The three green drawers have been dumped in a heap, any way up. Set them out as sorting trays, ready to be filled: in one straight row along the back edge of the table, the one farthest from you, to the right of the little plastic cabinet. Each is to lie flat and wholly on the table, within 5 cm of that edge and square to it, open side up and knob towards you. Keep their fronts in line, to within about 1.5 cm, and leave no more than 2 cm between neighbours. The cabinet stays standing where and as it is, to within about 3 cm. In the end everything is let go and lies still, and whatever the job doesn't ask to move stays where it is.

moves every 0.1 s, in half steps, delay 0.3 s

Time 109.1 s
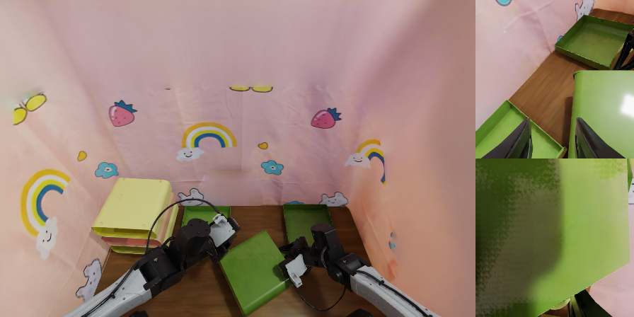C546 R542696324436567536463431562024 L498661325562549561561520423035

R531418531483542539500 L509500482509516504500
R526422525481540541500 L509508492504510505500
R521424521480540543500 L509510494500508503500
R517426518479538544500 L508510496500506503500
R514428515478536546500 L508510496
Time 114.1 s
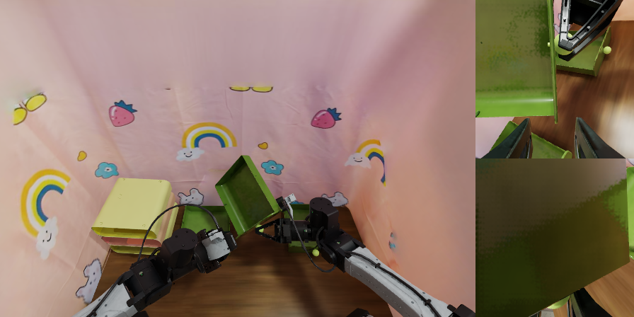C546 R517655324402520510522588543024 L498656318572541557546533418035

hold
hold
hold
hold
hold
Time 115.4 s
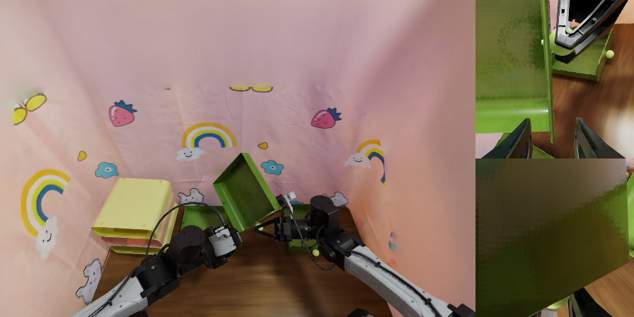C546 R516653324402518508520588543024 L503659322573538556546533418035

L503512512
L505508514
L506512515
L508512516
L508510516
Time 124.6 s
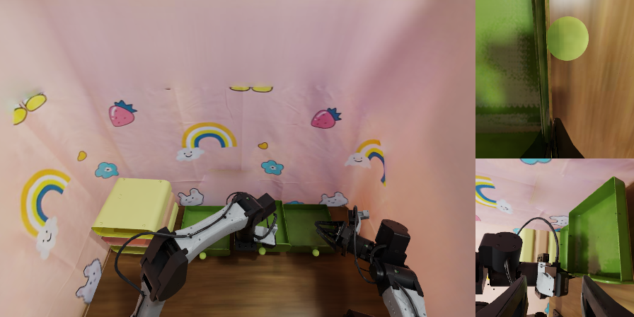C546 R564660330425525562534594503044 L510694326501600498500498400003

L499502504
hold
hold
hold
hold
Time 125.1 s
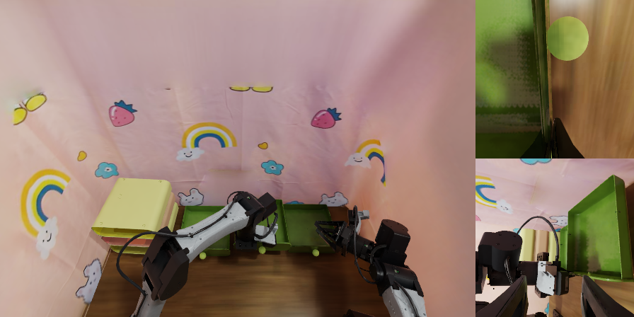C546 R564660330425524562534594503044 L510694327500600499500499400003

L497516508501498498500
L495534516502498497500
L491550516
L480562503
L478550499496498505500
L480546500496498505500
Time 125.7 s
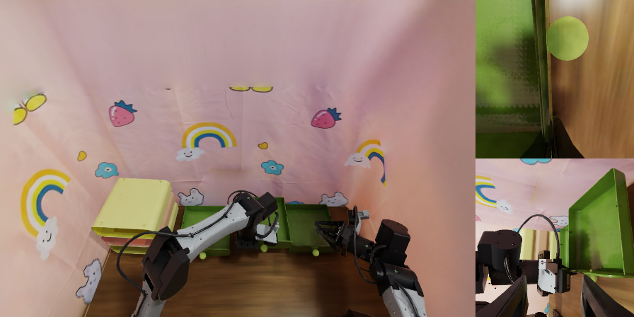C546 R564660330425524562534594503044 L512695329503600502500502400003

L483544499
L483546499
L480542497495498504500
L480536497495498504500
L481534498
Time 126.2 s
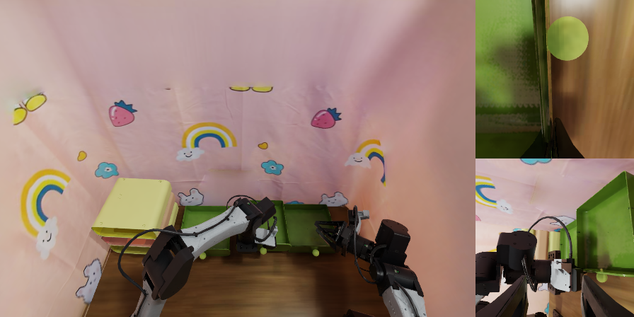C546 R564660330425524562534594503044 L511702330503600503499503400003

L483534499
L482538497495498504500
L481536495495498504500
L481530495
L481524495
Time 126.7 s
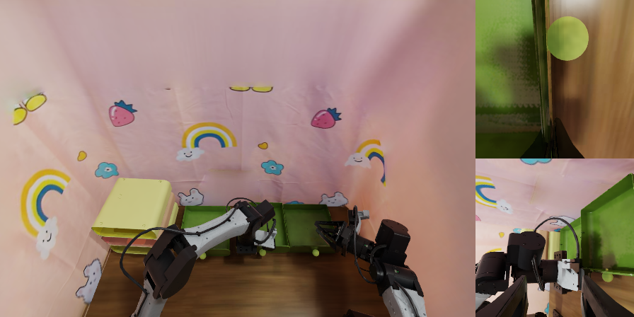C546 R564660330425524562534594503044 L511706330503600503499503400003

L482520497
L482518497
L482518497
L482518497
L487512498
L491508498
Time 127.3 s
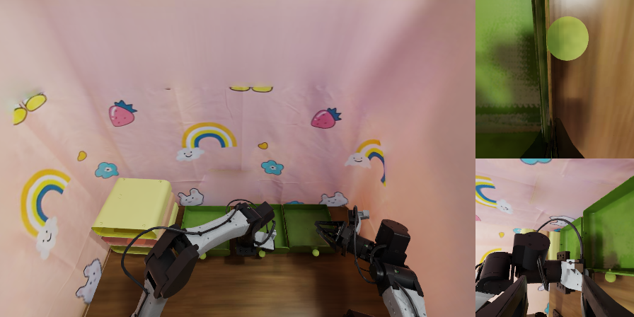C546 R564660330425524562534594503044 L511708330502600502499502400003

L491508498
L491508498499498502520
L491508498499498502520
L492504497499500502511
hold
hold
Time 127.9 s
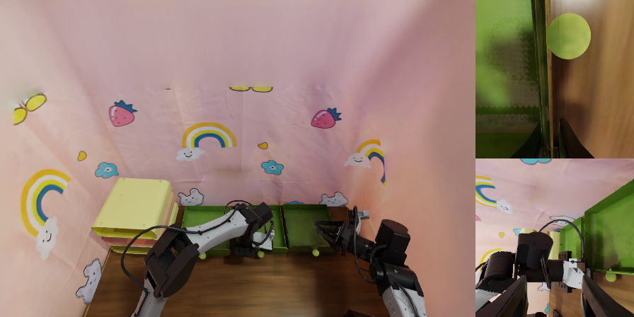C546 R564660330425524562534594504044 L509710330501600501500501400016

L503496500
L503496500
L503496500
L503496500
L503496500
L503476500
L503454500
L506430499
L514410505506500495500
L516394495509498492500
L516384485510498490500
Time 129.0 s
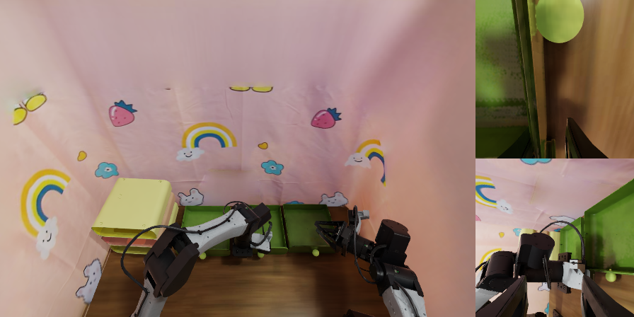C546 R564660330425524562534594504044 L507709328498600498500498400022

L518386473508498489500
L517392468508498489500
L514424478507496490500
L513452490506496492500
L510470497505496494500
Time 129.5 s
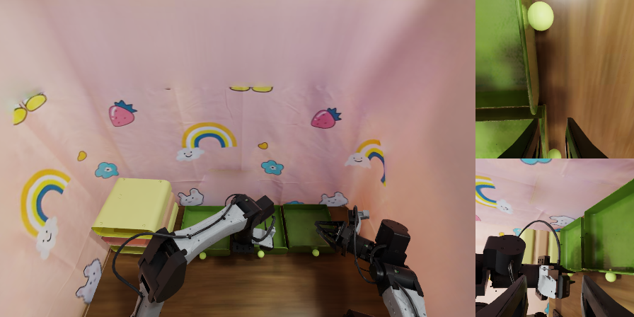C546 R564660330425524562534594504044 L507693325498600498499498400022

L508474499504496495500
L508474499504496495500
L508476499504496495500
L508480499504496495500
L504486498
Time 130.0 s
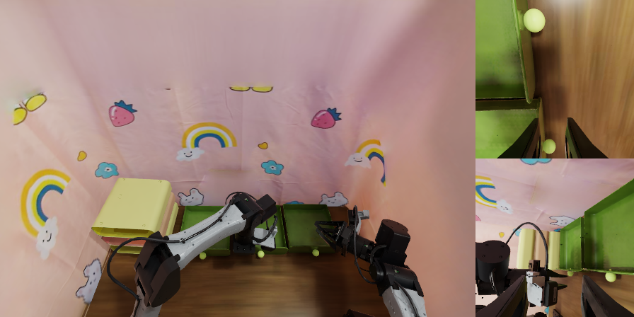C546 R564660330425524562534594504044 L508688323499600499499499400022

L503488500
L502492501
hold
hold
hold
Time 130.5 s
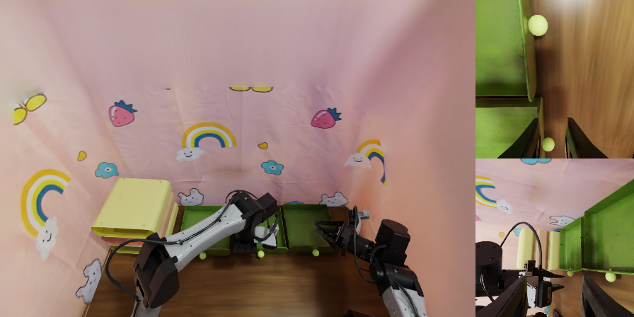C546 R564660330425524562534594504044 L509686323501600501501501400022

hold
hold
hold
hold
hold
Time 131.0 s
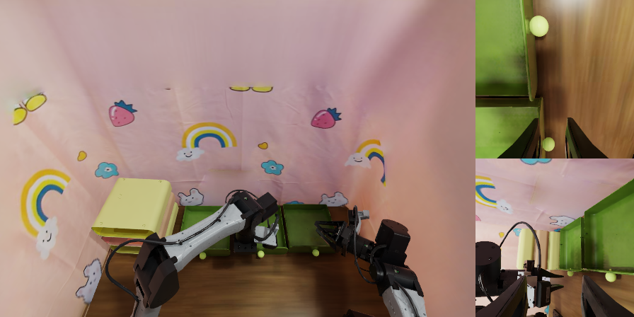C546 R564660330425524562534594504044 L509685323502600501501501400022

hold
hold
hold
hold
hold
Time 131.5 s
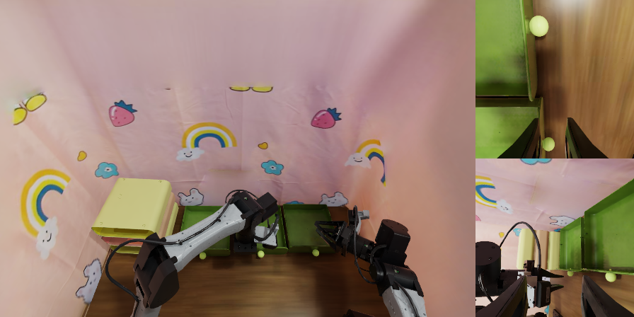C546 R564660330425524562534594504044 L509685323502600501501501400022

done
